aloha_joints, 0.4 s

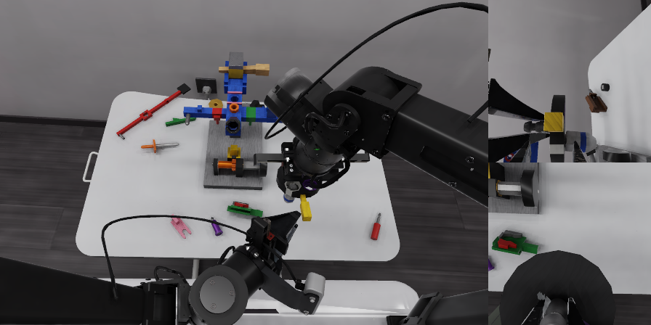R joints 45 89 77 -67 11 41, 250 -111 219, 24 1 -97, 3 -100 0, 14. L joints -84 93 32 49 -39 73, 155 -89 224, 70 -69 -19, -28 -1 -96, 29. Camera 0 -1 700, 48 -2 -88, 1 -100 3
[-1.460, 1.622, 0.562, 0.852, -0.685, 1.276, 0.33, 0.777, 1.550, 1.336, -1.165, 0.189, 0.724, 0.16]

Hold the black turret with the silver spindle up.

[-1.426, 1.693, 0.632, 0.854, -0.664, 1.279, 0.33, 0.777, 1.550, 1.336, -1.164, 0.189, 0.724, 0.00]
